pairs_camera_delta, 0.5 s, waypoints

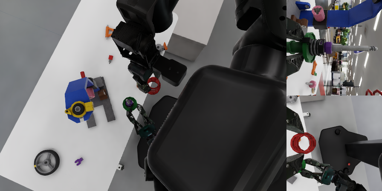R 34 -46 630, 23 31 92, -56 82 -13, 45. L -59 49 851, -55 -83 13, 84 -54 8, 26. Camera 958, 0 -18 -98

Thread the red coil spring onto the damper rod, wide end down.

R: position x=-34 y=+43 z=-73 rotation rx=+0.5 ry=+2.5 rz=+20.5 grip=-45 | L: position x=+0 y=+0 z=+0 rotation rx=+0.1 ry=+0.0 rz=+0.1 grip=-26
